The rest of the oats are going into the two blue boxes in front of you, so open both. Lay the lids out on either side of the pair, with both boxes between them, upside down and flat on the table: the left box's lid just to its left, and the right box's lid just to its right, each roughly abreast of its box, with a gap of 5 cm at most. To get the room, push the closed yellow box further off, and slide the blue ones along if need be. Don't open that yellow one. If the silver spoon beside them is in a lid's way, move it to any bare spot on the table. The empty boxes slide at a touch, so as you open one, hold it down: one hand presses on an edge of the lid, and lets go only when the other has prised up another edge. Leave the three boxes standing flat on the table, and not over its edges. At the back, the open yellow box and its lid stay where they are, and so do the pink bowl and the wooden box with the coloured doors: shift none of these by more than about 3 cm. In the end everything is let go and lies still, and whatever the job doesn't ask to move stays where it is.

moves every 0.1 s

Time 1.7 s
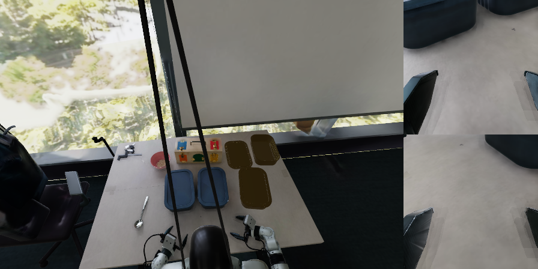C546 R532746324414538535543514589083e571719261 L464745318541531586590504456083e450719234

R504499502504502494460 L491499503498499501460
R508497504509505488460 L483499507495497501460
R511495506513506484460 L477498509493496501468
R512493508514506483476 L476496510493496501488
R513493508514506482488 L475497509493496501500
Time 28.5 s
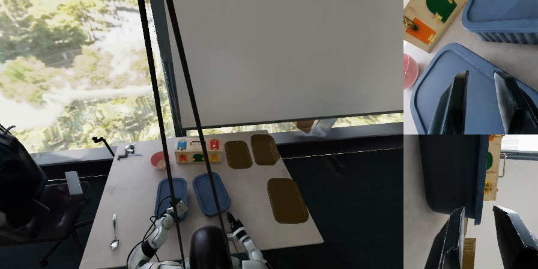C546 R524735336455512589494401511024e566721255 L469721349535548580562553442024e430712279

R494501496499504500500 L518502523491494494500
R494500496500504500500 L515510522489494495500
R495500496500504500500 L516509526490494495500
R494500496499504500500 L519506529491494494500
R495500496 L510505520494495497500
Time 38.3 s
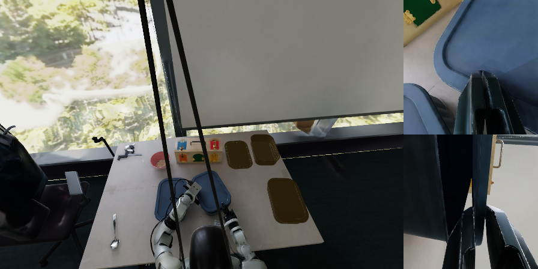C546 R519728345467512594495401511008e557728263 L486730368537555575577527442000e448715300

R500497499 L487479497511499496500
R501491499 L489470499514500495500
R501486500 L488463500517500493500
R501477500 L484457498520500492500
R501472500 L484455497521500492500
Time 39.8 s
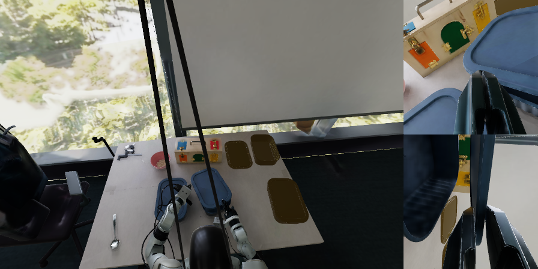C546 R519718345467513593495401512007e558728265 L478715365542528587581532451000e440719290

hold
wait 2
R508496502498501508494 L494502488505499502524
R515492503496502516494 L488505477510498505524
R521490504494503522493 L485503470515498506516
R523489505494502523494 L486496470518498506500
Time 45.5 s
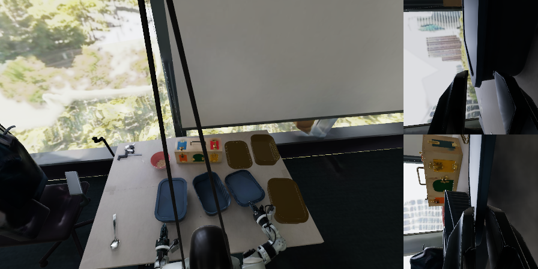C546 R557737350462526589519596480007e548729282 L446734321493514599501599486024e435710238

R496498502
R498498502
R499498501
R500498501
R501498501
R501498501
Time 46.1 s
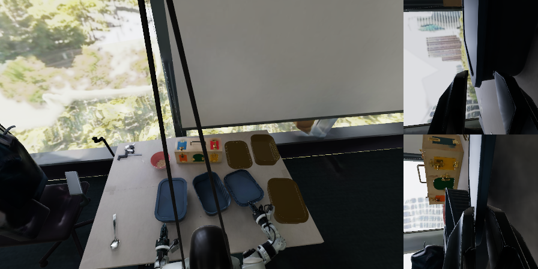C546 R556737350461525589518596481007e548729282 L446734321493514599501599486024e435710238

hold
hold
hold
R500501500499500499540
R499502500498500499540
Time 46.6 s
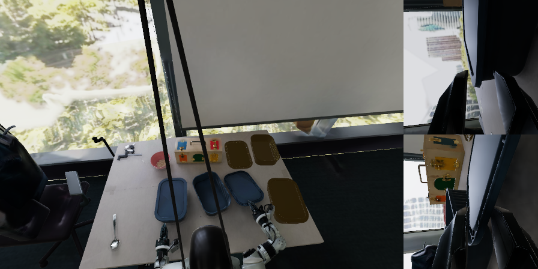C546 R556737350461526588519596480027e548729282 L446734321493514599501599486024e435710238

R499503500497500498540
R498503500497500498540e504502492
R496504501496500497531e505502490
R495505501494499496515
R495504502494499496500
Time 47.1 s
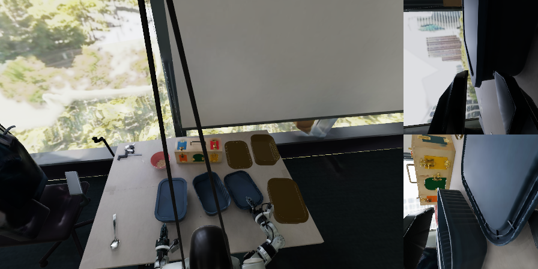C546 R555739350462533586523594474082e549730280 L446734321493514599501599486024e435710238

R496505500494499495500
R497503494497497491500
R498503486499495487500e508502483
R500504478501493483500e513502473
R501502476503492483500
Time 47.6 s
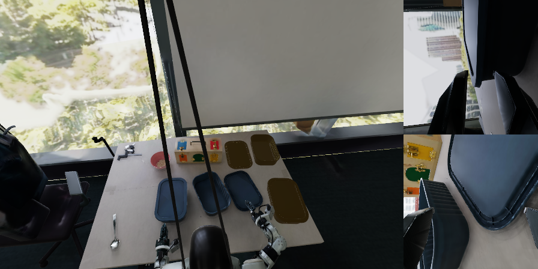C546 R555740345464542583540588474082e552730275 L446734321493514599501599486024e435710238

R499492479505491482500
R498486480506491481500
R488480493506491483500e513496486
R478479505505491487500e512495496
R471477514504492491500
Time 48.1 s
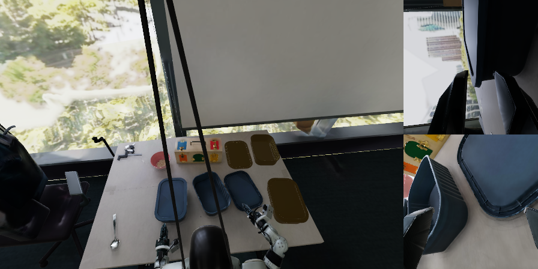C546 R551733342462543582564576489082e557729271 L446734321493514599501599486024e435710238

R469478515504492492500
R470478515504492491500 Le504502497
R472481513504493490500e506494517 Le505502496
R471483513504492489500e506493518
R469485513504491489500
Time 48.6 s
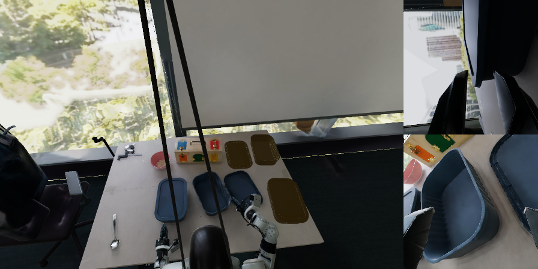C546 R536723349457542580575566505082e558726280 L446734321493514599501599486024e436711237

R473488512503493491500
R473493511504493489500
R471495512505492487500
R477498510504493490500
R474499509503492489500
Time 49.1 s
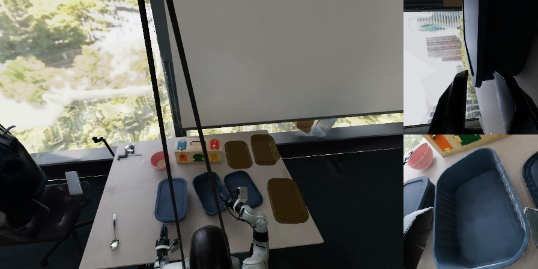C546 R523718354452543577582552522082e555723290 L446734321493514599501599486024e437711237

R471500511504492488500
R476500509503493490500
R476502509503493489500
R471500511505491488500
R477499510504494490500e497489515
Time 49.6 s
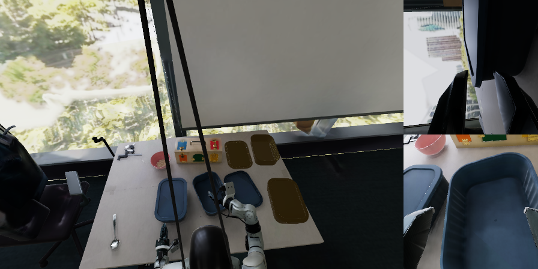C546 R510716357448545572584538538082e552720297 L446734321493514599501599486024e437711237

R476500511504494489500e496487516
R470497512505492489500
R476497511504493491500
R476499511504493490500
R472497513505492489500
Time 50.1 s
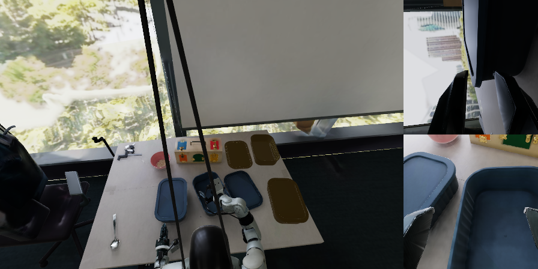C546 R497715361445549567582519554082e548713306 L446734321493514599501599486024e437711237

R477495512505494491500
R476498512505494491500
R471496514506492489500 Le504502497
R476495513506494492500 Le505502497
R477501512506494490500
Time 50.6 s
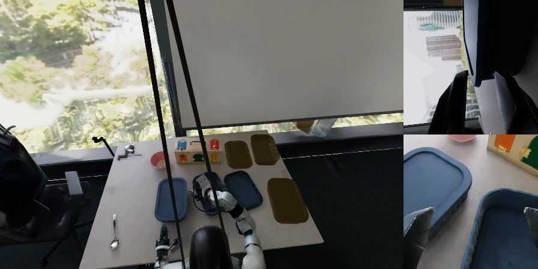C546 R484715364444553563575502566082e541703312 L446734321492514599502599486024e438711236

R472504511507492489500
R468507511508490487500
R475512511507491488500
R481511509506493490500
R489503508505497495500
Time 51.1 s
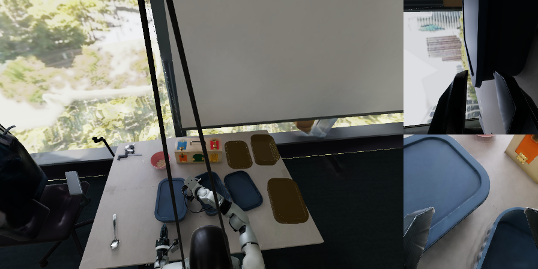C546 R473720366444559559563484576082e533697315 L446734321493514599501599486024e438711236

R491501506505498497500
R490500506505497497500
R488499505505497497500
R491498506505498497500
R492498505504498498500
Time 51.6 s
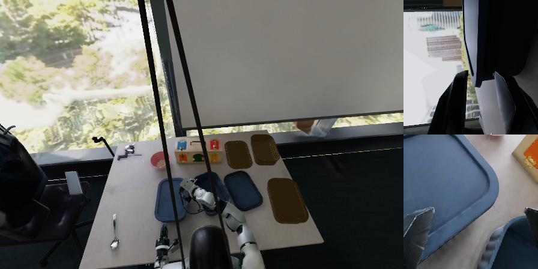C546 R469724367445560557557478579082e529696314 L446734321493514599501599486024e438711236

R492497505504498498500
R492497505504498498500
R492497505504498498500
R494496504503499499500
R496494504
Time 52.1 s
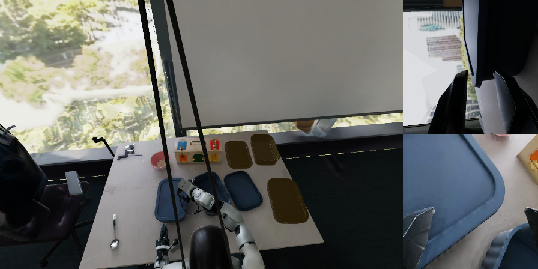C546 R467726367445561557554474580082e527695314 L446734321493514599501599486024e438711236

R497492503503501501500
R497491503503500502500
R496491503503500502500
R497492503
R499494503
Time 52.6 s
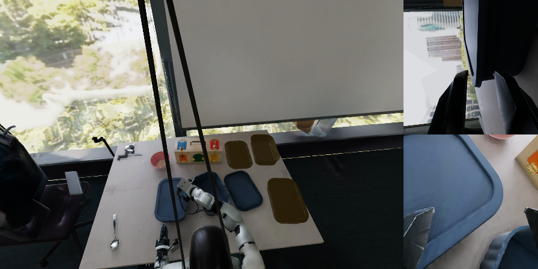C546 R466725368444560557554473580082e526695314 L446734321493514599501599486024e438711236

R498495501
R499497501
R499498500
hold
hold
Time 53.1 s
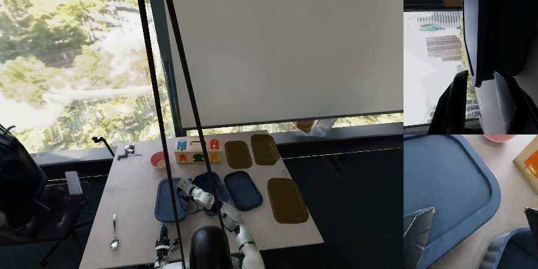C546 R466724368444559558554473580082e526695314 L446734321493514599501599486024e438711236

hold
hold
R500503500500500500460 L499500503
R500507500500501500460 L498500506500501499500
R500512500500501500460 L499500507
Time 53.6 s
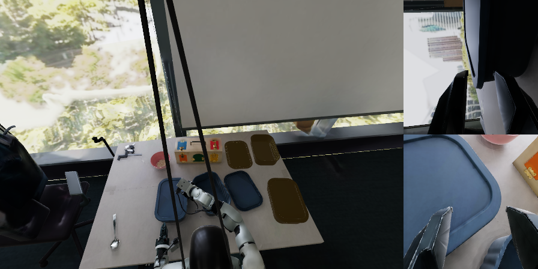C546 R465724368444558559554473579042e526695314 L446734322493514599501599486024e438712237

R502518500499501499460 L499501505
R503519500499500499465 L500501504
R502517500500500499483 L499501504
R502515499 L500500503
R502514499 L500500503
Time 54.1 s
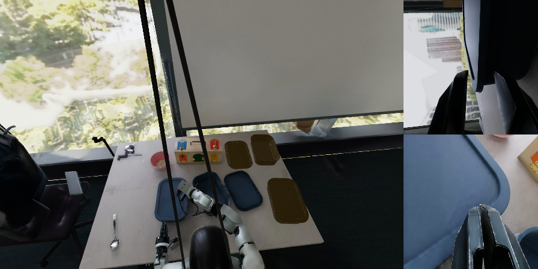C546 R466730368444558559554472579000e526698313 L446734324494514599501599486024e437712238

R502513500 L500500503
R502511500 L500500503
R501511499 L499500503
R500513497 L499500503
R500511497 L500500503
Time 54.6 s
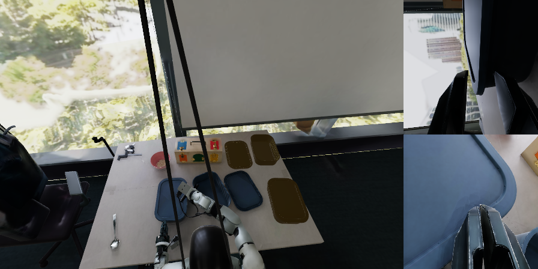C546 R465732368444558559554472579000e525699312 L446734325494514599502599486024e437713239

R501508498 L499500502
R502506499
R502506499
R502506499
R502505499
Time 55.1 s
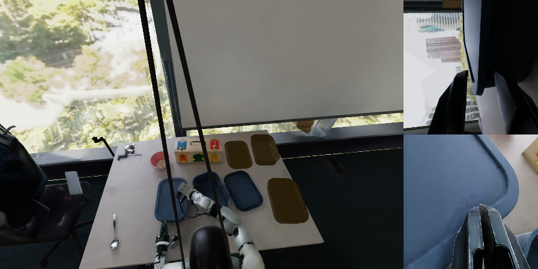C546 R465733368444558559554472579000e525700312 L446734325494514599502599486024e437713239

R502504499
R502504499
R502504499
R502504499
R502504499
R502503499 L500500503
R502502499 L500500506
R502503499 L500501508
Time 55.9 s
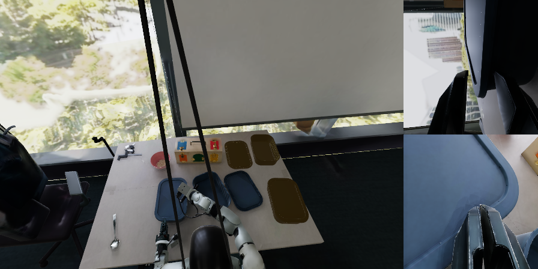C546 R465733368444557560555472579000e525700312 L446734326494514599502599487024e437714240

R502502500 L500502507
R501502500 L500502504
R501502500 L501502501
R501502499
R501502499 L502501499
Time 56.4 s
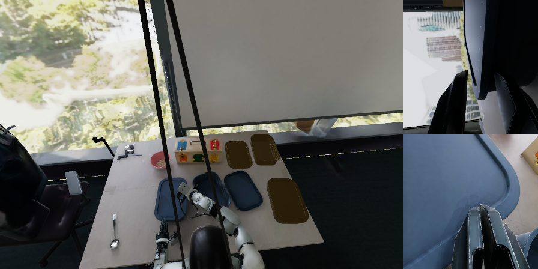C546 R465733368444557560555472579000e525700312 L445734328493514599502599486024e436715242

R501502499 L502501498
R501502498 L501501498
R500501498 L501497498
R499500499 L501493499
L500489499
R499499500 L499489500
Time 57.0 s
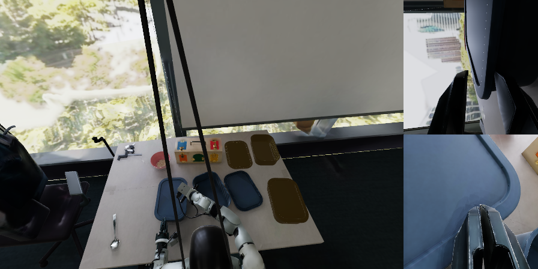C546 R465733368444558560554471579000e525700312 L446732327494515599502599485024e436714241

R498499500 L499489500
R497498500 L499488501
R498498500 L500489500
R498498500 L500489500
R497497499 L499488500
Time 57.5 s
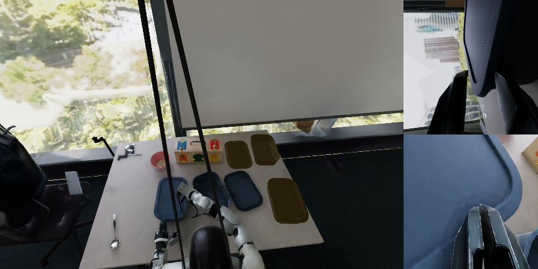C546 R465733368445558560555471579000e524699312 L445730327494516599502599484024e435713241

R497497500 L500490501
R498497500 L500493501e504503497
R498498500 L500495501e505503497
R498498499 L500495501
R498498500 L501495501
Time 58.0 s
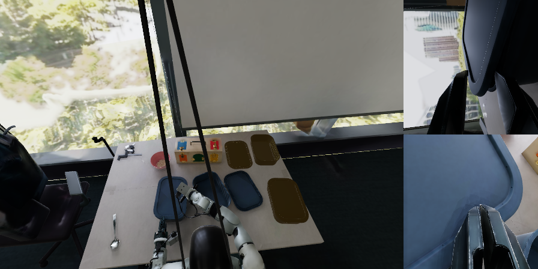C546 R465733368445558560555471579000e524699312 L445729327493516598503599484024e436713240

R498498499 L501496500
R498498500 L501497500
R498498499 L501497500
R498498500 L501497500
R498498499 L501498500
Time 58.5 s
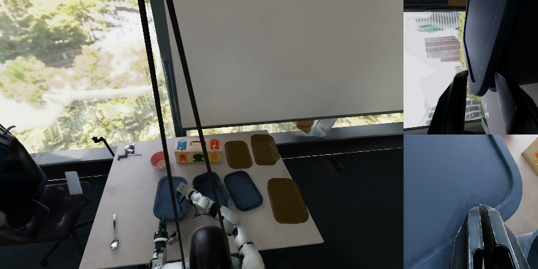C546 R465733368445558560555471579000e524699312 L445728327493515599502599485024e436713240

R498498500
R498498499
R499499500
R498498499
R498497498 L499500504
R498496496 L499499507
R497496496 L498500506
R497497497 L497504505
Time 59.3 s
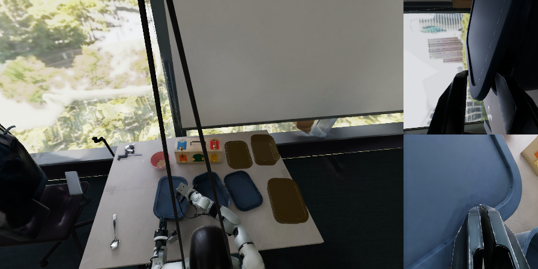C546 R465732367446559560554470578000e524699312 L445726329494513599502599487024e436714241

R496498498 L496504506
R496497499 L496504507
R496497499 L496504508
R496497499 L496504508
R497498499 L496504506
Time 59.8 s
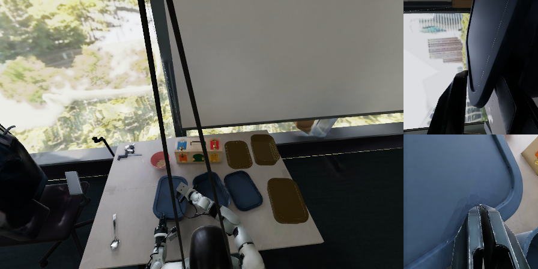C546 R465732367445559560555471578000e524699312 L445726332494513599502599487024e435715244

R497498499 L496504503
R497498499 L497504501
R498498500 L497503501e503503500
R498498500 L497503501
R498498500 L498503501
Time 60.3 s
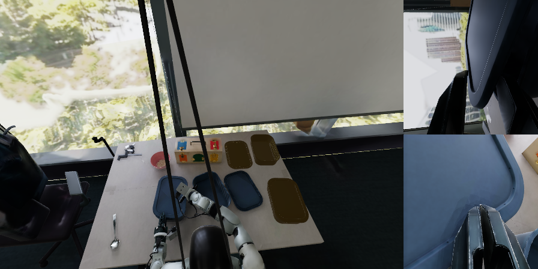C546 R464732367445559559555471579000e524699312 L444727333494514599503599486024e436716244

R499498500 L498502501
R499498500
hold
hold
hold
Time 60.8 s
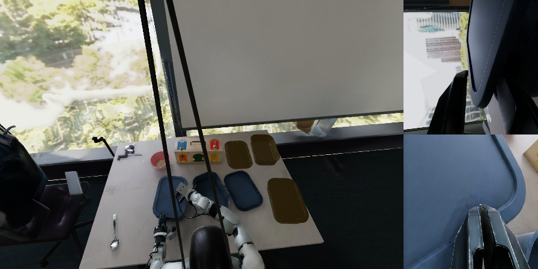C546 R464732367445559559554472579000e524699312 L444727333494515599502599486024e436716244

hold
L500502500500500500476
L500504500500500500476
R503497500501500501500 L501504500500500500490
R507498499501500502500 L501505499500500500493
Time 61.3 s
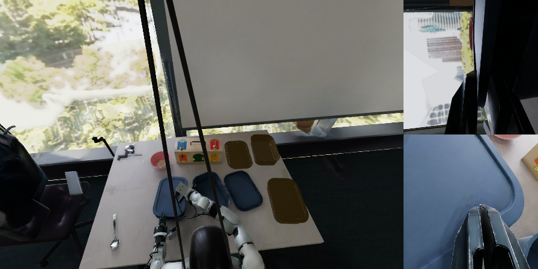C546 R463730366443557559554471579000e525699312 L444728333494514599501599486008e436716244

R512488497505500506500 L501501499499500500493
R517478496509501509500 L500498499499500499493
R511480497508500507500 L501498499
R506473495510499509500 L501492499
R511470497511500511500 L501486499
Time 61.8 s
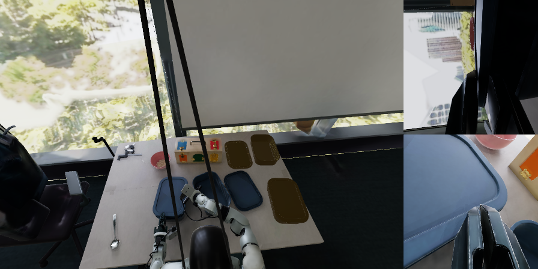C546 R470725365439546564557469576000e535704312 L444726333494514599501599486008e436716245

R516464496513500514500 L501478499
R514460496515500514500 L500473499
R508470497511500510500 L500481499
R503481500507500506500 L500490499e502502499
R501489503503501503500 L500498499e503503499
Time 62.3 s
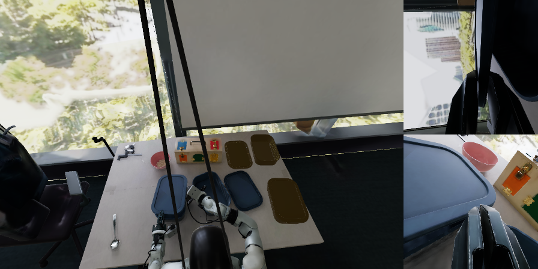C546 R473716363433530568559467574000e544706310 L444719333493515599502599485008e434715245

R503493504502502502500 L501498500
R503494504502502502500 L501498500
R503494504502501502500 L501498500
R502495503
R502497502
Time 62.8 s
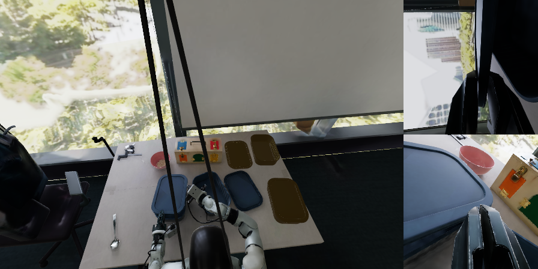C546 R474715363433528569561467572000e544706310 L444719333494514599502599486008e435715245

hold
hold
hold
hold
R515502497498503501540 L493497501501499493493
R529504495497505502540 L487494502501498486493
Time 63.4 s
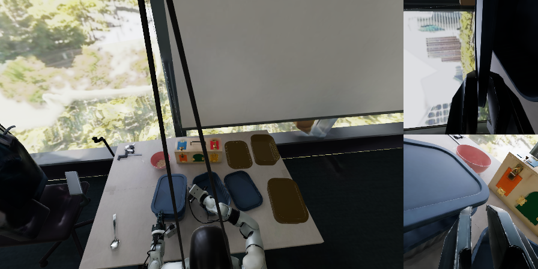C546 R478715364435528571563468571022e546707309 L443718333494514599506599487008e435715244

R528503494497505503540 L487494502501498485493
R526500491497504503540 L485494503501498484493
R530500490497504504537 L482494503501498482493
R527501492497504503521 L483495502501498485493
R526500489497503503507 L482494502502499484493
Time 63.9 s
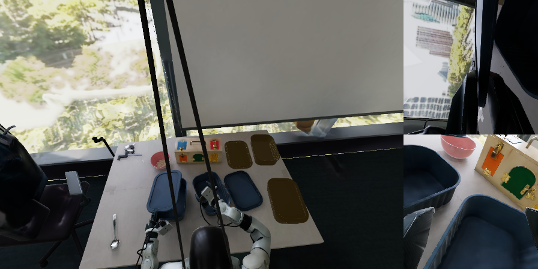C546 R492717361440529574569473567082e558710303 L437714334494513599528595489008e435715244

R529500487497503503500 L480494503502499482493
R527501489497503502500 L481495502501498484493
R525500488498503503500 L481495502501498483493
R529500487497504504500 L479495502501499482493
R526501488498503503500 L481495502501499484493
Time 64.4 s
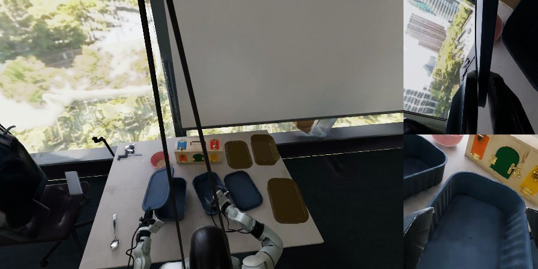C546 R506719356444531577574478563082e568710295 L429712335495511599550586492008e435716245

R525498488498503504500 L480495502501499483493
R530499487498503504500 L478494502501498481493
R526500488498503503500 L480495502501498483493
R525498489499503504500 L481496501501498483493
R529499487498503504500 L479496501501499481493
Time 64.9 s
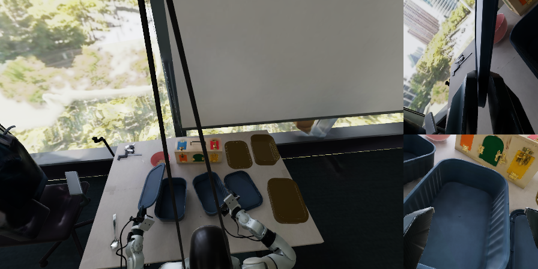C546 R520720351447531579579482559082e576707284 L422710336496511599569572495008e434717247

R527500489498503503500 L481496501501499484493
R526497490498503504500e510492474 L482497501501498483493
R530499489498503504500e509490470 L482496501502499481493
R529500490498504503500 L484496501501499483493
R529497491499503503500 L484497501501499483493
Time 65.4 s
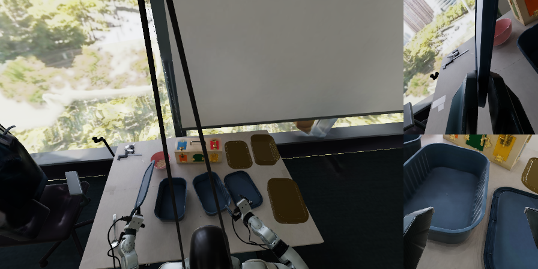C546 R532721346451533581582487555082e581703272 L415709336497510599584555497008e434718250

R532498489498504504500 L485497501501499482493
R529499491498504503500 L487497501501499484493
R530497492500504503500 L488497501501499483493
R534498489499505503500 L488497501501499481493
R531500490498505502500 L490498501501499483493
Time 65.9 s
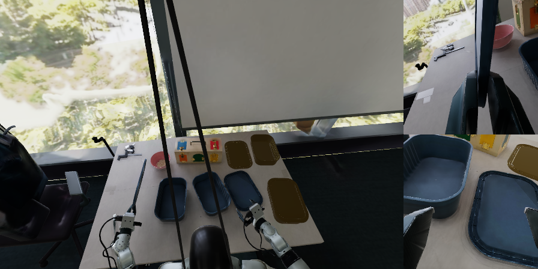C546 R547722340454534582586492551082e583697260 L409708336497510599595531500008e433718254

R530497490499504502500 L492499500501499483493
R533499487499504502500 L493499501501499482493
R531502487498504502500 L494498501501500484493
R531500487499504502500 L495500501501500483493
R534501484498504502500 L496500501501500481493
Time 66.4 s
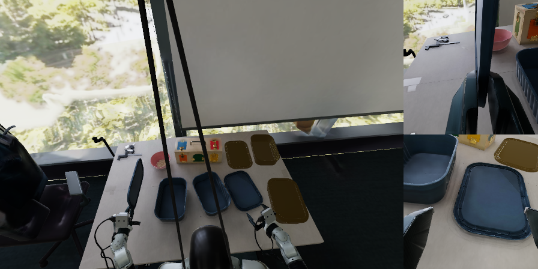C546 R559722335457534584588496547082e581695252 L407709337498511599600508502008e432718256

R530502485498505502500 L497499501501500484493
R531501485498505502500 L498501500501499483493
R534503482497505503500 L499502501501499481493
R531504483497505503500 L500501501501499483493
R519502490498503502500 L501503501500499482493
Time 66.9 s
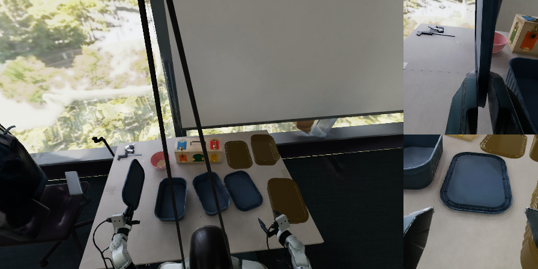C546 R571722329460534585590498543082e579694246 L406711337497512599599485505008e433719259

R508502496 L502505500500499479493
R505503497 L503506501501499475493
R504503497 L504507500501499475493
R504503497 L504508501500499475493
R504503497 L505509500500500475493
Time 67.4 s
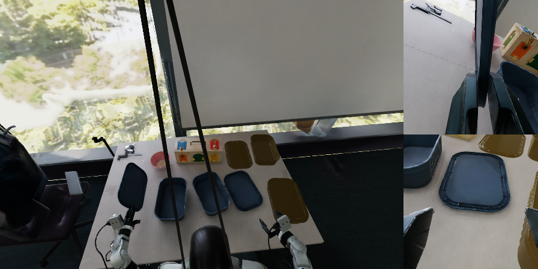C546 R572722328461535585591499542082e579693245 L406715337497515599588453510008e435722262

R503502498 L505510500500500475493
R502501499 L505511500500499475493
L505511501500499475493
L505512501500499475493
L505512501500499475493
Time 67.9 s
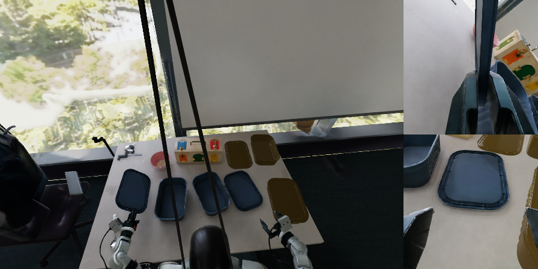C546 R573722328461535585591500541082e579693245 L406723336497519598565426516008e437724266

L505512500500498475493
L505512500500498475493
L505512501500499475493
L505511501501499477493e500500501
L505509502501499480493e500500497
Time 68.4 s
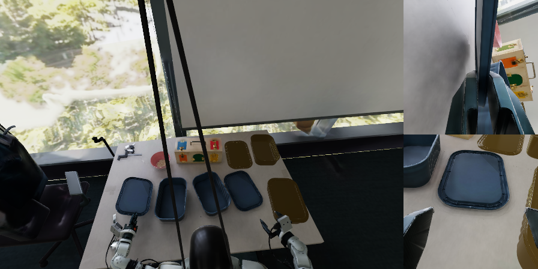C546 R573722328461535585591500542082e579693245 L406731334498524597535409524008e439726269

L505506503502499483493
L506499505503501489493
L505499504503501491493
L504499504503500491493
L504501504502499489493
